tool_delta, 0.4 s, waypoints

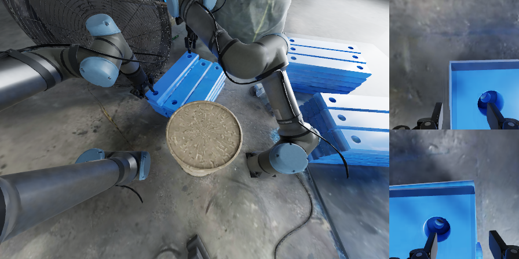R -13 465 836, -1 100 0, 48 0 88, 62. L -243 470 428, 6 99 11, 48 -12 87, 53. Camera 630, 1 91 42, 100 -1 0

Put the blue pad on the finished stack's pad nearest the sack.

R502501525501498500492 L499499527500500500501
